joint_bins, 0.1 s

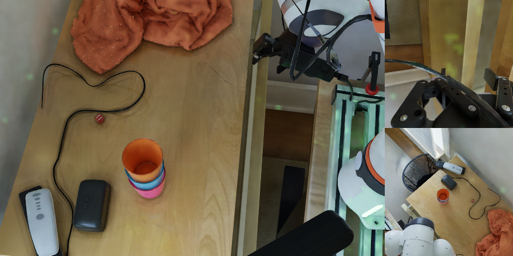R joints -15 32 -35 -147 109 141 -66, 251 -307 -43, 42 2 -91, 90 9 42, 72. Camera 298 394 967, 9 -43 -90, -98 -21 0

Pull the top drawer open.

129 129 128 128 126 131 131 207
